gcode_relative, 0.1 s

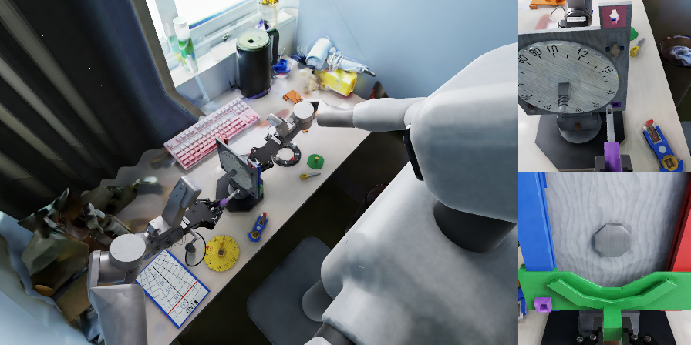R 433 -39 72, -2 97 -26, 100 2 1, 16. L 371 130 156, 4 -86 -50, -100 -3 -3, 13. Camera 91 256 798, 37 -36 -85, -69 -72 0

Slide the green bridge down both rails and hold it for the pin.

T1 G91 G1 X0.0 Y0.0 Z0.0 A0.0 B0.0 C0.0 S0.0
T2 G91 G1 X-3.6 Y-11.5 Z-18.5 A-0.3 B0.3 C-0.3 S0.0
